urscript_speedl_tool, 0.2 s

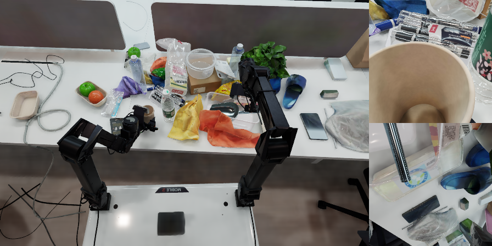R 325 706 568, 49 83 29, 24 -44 87, 87. L -177 865 571, 31 41 86, 94 -3 -33, 63. Camera 925, 0 85 53, 100 -1 0

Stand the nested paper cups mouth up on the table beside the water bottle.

speedl(in_tool([0.000, 0.000, 0.000, 0.00, 0.00, 0.00]), a=5) # right
rq_move(0) # right
speedl(in_tool([-0.027, -0.001, 0.012, -0.09, 0.11, 0.12]), a=5) # left
rq_move(89) # left
